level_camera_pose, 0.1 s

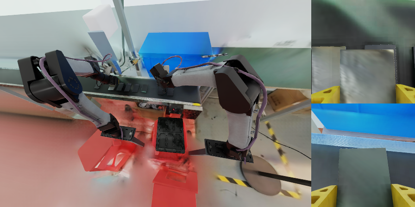R 27 469 470, 5 66 75, 100 -2 -5, 47. L -368 478 498, 8 86 50, 99 -3 -12, 48. Camera 546, -7 86 51, 100 8 0
R507617368505566575600498495047 L408619374508586550599497488048

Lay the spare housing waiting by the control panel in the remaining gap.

R502615366510564577599498489037 L402616379509583554599499485037
